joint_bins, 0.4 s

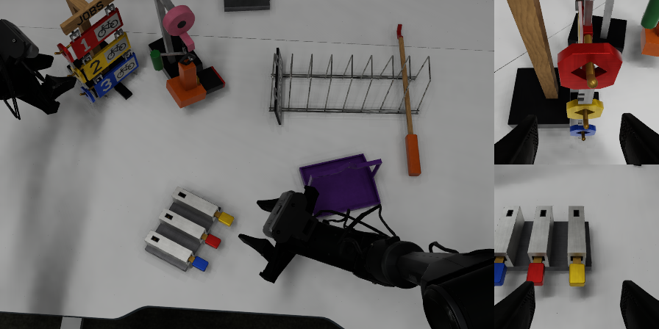R joints 24 104 -28 -53 -44 17, 271 -49 102, 34 77 -53, 91 -41 0, 59. L joints 18 117 -79 -65 47 102, 500 310 161, 60 -48 -64, -64 -76 -2, 56. Camera 4 -54 954, 40 3 -92, 7 -100 0

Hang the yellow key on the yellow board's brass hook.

128 128 128 128 128 128 153 135 119 132 132 135 126 177
